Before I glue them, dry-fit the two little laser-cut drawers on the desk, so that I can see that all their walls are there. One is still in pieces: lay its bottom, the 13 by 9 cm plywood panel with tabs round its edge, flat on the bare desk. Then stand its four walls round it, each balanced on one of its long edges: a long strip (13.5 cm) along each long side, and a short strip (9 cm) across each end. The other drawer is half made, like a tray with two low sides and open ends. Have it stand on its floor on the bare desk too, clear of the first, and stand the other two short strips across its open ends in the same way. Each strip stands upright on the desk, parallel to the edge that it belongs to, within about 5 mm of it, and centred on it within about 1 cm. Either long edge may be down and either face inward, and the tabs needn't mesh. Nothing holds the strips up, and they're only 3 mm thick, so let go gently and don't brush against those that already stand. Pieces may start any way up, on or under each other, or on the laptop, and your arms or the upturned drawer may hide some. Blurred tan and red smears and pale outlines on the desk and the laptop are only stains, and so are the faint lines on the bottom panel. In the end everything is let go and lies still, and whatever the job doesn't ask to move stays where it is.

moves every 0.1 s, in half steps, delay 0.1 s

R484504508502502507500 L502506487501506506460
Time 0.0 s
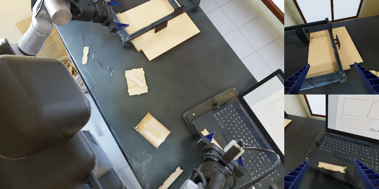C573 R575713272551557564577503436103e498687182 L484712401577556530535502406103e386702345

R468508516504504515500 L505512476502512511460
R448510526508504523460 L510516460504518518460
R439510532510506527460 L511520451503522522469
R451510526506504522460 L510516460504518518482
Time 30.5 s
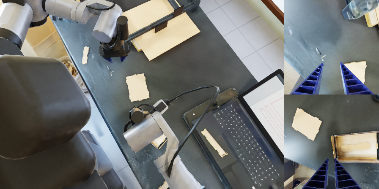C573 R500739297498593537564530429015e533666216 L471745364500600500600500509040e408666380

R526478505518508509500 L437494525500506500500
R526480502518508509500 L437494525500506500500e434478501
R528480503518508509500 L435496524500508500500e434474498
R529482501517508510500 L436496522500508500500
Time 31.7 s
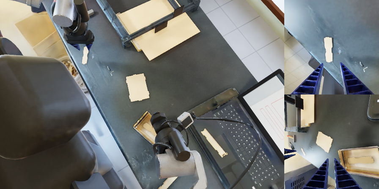C573 R515728300490572568546564439015e527656190 L435745379500600500600500496040e378643379

R512494501504502501500 L493508502
R512492501506502502500 L499514502
R512494501506502502500 L498518499
R510496500503502502500 L498516499
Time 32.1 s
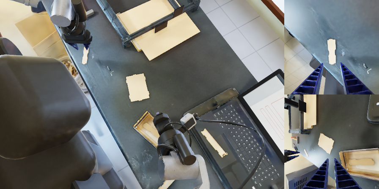C573 R517727300489569571544568441015e527654189 L433747380500600501600500495040e377642378

R510496500503502502500 L498514499
R512494501504502501500 L498512499
R510496500504502501500 L498512499
R507496500 L498510499
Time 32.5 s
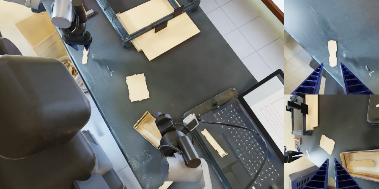C573 R518726300489567573542570442015e526654188 L432749380500600501600500495040e377644378

R504498501 L500506497
L502504497
L502502497
hold
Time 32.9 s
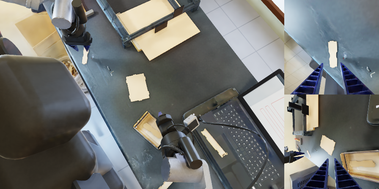C573 R519726300489567574541570442015e526654188 L432750380500600500600500495040e377645378

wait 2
L502508497
L502516494500502500500
L502530494
L502538494
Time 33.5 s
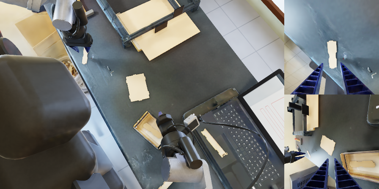C573 R519726300489567574542570442015e526654188 L432753379500600501600500494040e377647378

L502538494
L500532497
L500524500
L500518500
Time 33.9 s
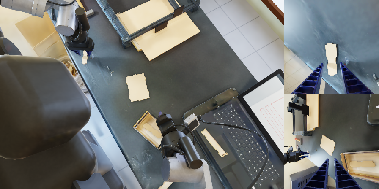C573 R519726300489567574542570442015e526654188 L433759378500600500600500494040e378653378

L500510500
hold
L500504500498500499495
L500504500498500499495
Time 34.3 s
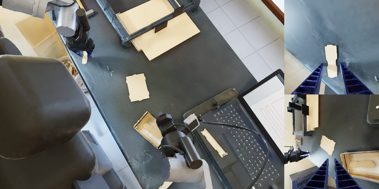C573 R519726300489567574542570442015e526654188 L433760379500600500600500494039e378654378

L500504500500500500492
L500502497500500500492
L500502497500500500492
L500500497500500500492
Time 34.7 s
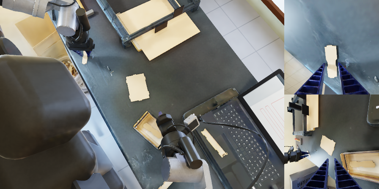C573 R519726300489567574542570442015e526654188 L433760379500600500600500494030e378654378

L500500497498500499492
L500500497498500499492
L498500499500500500492
L498500499500500500495
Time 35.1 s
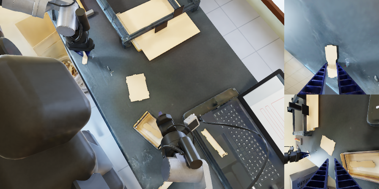C573 R519726300489567574542570442015e526654188 L433760378500600500600500494023e378654378

L498500499500500500495
R495500506 L498492499500500500506
R490500513 L498482499
R476502522 L506456499498508493500
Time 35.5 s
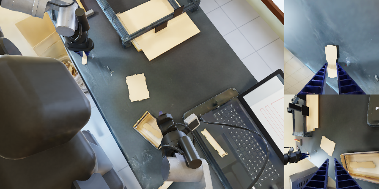C573 R519726301490567574542570442015e526654188 L432760378500600500600500494023e378652378

R470502527 L511434498494514488500
R474500521 L509446502496512489500
R478500519 L527460487496514489500
R476502522 L545462473494518485500
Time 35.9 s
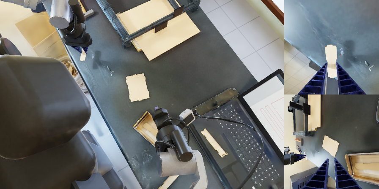C573 R515726306490567574542570442015e527658191 L434750377506600496599493486023e376643378

R472500524 L555460473493518482500
R475500524 L556470472493518482500
R475500524 L562478467492520481500
R475500524 L566482465490518483500e508540503
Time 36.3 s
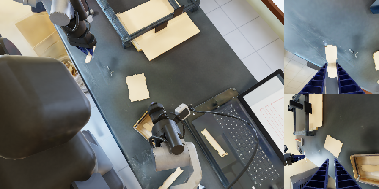C573 R511726310490567574542570442015e528663195 L444743371516598488595481474023e377642378

R473500523 L564484468492518484500e510544503
R475502524 L565484466490518483500
R476502522 L562484467492518484500
R477500520 L563484469493518482500
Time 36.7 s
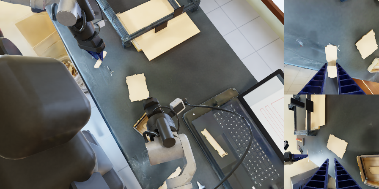C573 R507726315490567574542570442015e528668200 L456741363525594479587469463023e379650379

R477500520e493530520 L565484466492518481500
R476500522e492532521 L562484467492518484500
R477502520 L562484467492518484500
R481502518 L563486465490518483500
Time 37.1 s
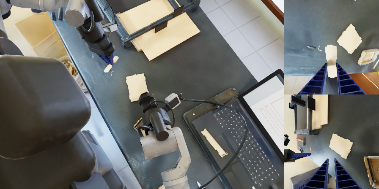C573 R503726320489567574542570442015e527673204 L469738356533589469577456454023e385658379

R482502517 L559486467491518486500
R482502517 L559486467491518486500
R482502517 L563486465490518483500e542548491
R484502515 L561486465492518484500e543546489
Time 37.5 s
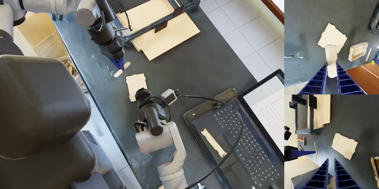C573 R500726323489567574542570442015e526676208 L481735348537583458564445447023e392666379

R485502514 L557484470492516484500
R487502510 L552486474494514485500
R488502509 L543490479496510489500
R490502507 L533492482496510492500
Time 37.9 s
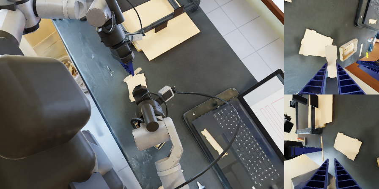C573 R498726326489567574542570442015e526679212 L492732342541576450552436444023e400673377

R492502504 L520494490496506495500
R493502502 L516496492497504498500
R495502504 L517496490498504496500
R494502505 L518494489498506496500
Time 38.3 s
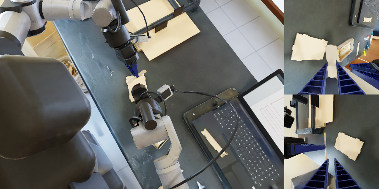C573 R497726327489567574542570442015e526679213 L496731339541574446547433443023e405675376

R495502504 L513496492498504496500
R493502502 L512496494498504496500
R493502502 L512498494
R493502502 L512496494497502498500
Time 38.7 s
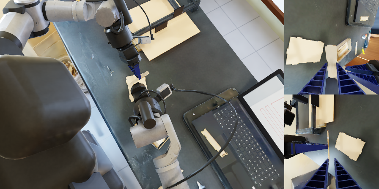C573 R497726328489567574542570442015e526680214 L499731338541572444543431442023e407676376

R493502502 L512496494497504498500
R496502502 L508498496
L506498499
hold
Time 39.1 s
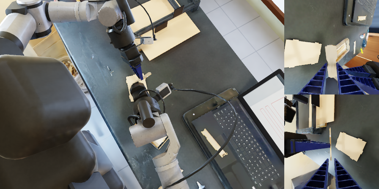C573 R496726329489567574542570442015e526680215 L500730337541571442541429443023e409677375

R496502499
R496502499
hold
hold
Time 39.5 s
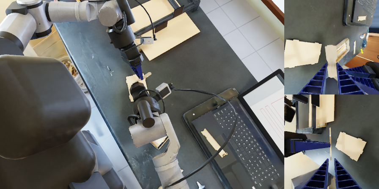C573 R496726329489567574542570442015e525681215 L500730337541571442541429443023e409677375

hold
R497510510
R496518522
R497518525
R499516522
R499508512
